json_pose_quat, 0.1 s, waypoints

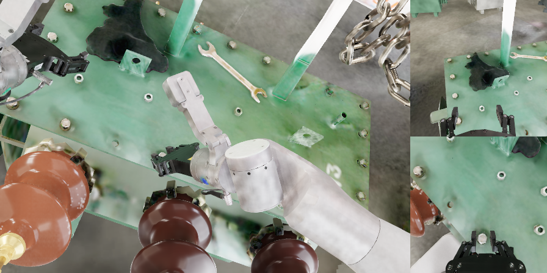R 401 115 17, 35 35 -87, 70 -71 0, 25. L 463 335 149, 79 -21 -58, -26 -97 0, 70. Camera 93 223 698, 47 -22 -86, 18 -92 34
{"right": {"position": [0.401, 0.115, 0.017], "rotation": [0.097, -0.894, -0.368, -0.237], "gripper": 0.025}, "left": {"position": [0.463, 0.335, 0.149], "rotation": [0.059, 0.881, -0.117, 0.455], "gripper": 0.070}}

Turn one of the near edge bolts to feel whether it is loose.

{"right": {"position": [0.401, 0.117, 0.019], "rotation": [0.098, -0.893, -0.367, -0.241], "gripper": 0.010}}
